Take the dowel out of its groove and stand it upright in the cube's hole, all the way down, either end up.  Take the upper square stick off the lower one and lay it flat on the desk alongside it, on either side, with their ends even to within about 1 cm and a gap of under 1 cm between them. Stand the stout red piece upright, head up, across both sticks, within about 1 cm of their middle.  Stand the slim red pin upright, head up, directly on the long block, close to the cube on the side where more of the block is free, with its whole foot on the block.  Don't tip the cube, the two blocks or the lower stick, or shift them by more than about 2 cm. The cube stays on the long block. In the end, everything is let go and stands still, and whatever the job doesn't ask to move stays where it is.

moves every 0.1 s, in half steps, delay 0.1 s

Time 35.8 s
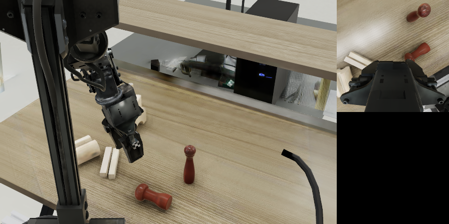C533 R485610384528596497456516588039

R512504483500532480500
R512500485504532480500
R509500487506532481500
R510500485504532480500
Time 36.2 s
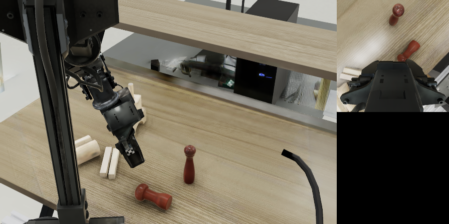C533 R487610381539592494481515597039

R510500485502532480500
R512500485504532478500
R511498489506532479500
R509496495506532481500
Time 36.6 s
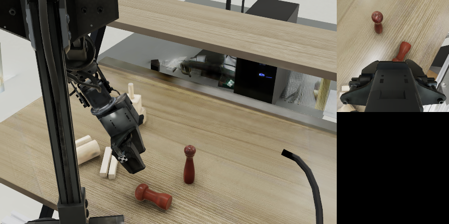C533 R489610378549586487507512599039

R509498493506532481500
R511500491506532481500
R513502491504528482500
R513504491501524486500
